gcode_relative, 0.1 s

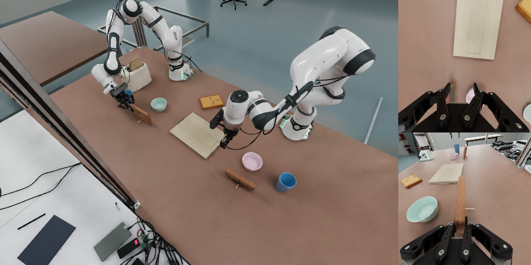R 546 -455 83, -6 71 -70, 100 2 -6, 23. L 470 262 202, -3 -6 -100, -100 -2 3, 66. Camera 1017 493 1056, -48 -37 -80, -60 80 -1

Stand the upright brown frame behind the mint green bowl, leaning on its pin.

T1 G91 G1 X2.2 Y0.1 Z-2.3 A0.0 B1.3 C-0.1 S0.0
T2 G91 G1 X0.0 Y0.0 Z0.0 A0.0 B0.0 C0.0 S65.8
